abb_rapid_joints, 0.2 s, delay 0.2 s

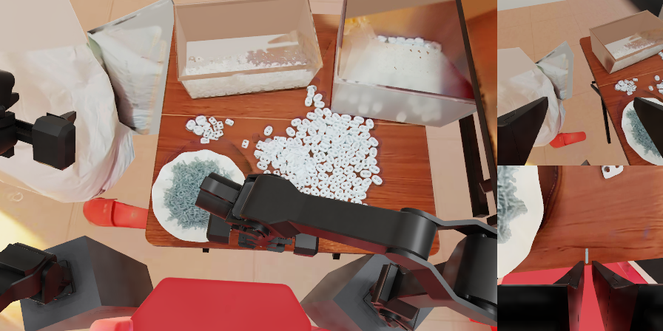R joints 22 91 54 -53 0 73, 96 -74 38, 0 -1 -100, -9 -100 1, 8. L joints 51 45 64 -60 -1 1, 221 253 280, 73 -18 -65, -26 -96 -3, 86. Camera -34 -50 774, 35 1 -94, 5 -100 1
T_ROB_R: MoveAbsJ [21.5,91.2,53.7,-52.9,0.1,72.8], vmax, fine, tool0;
T_ROB_R: g_MoveTo 7.7;
T_ROB_L: MoveAbsJ [51.0,45.1,63.8,-59.6,-1.1,1.2], vmax, fine, tool0;
T_ROB_L: g_MoveTo 86.0;

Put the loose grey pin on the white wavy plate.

T_ROB_R: MoveAbsJ [21.5,93.0,50.7,-47.9,0.1,72.2], vmax, fine, tool0;
T_ROB_R: g_MoveTo 13.4;
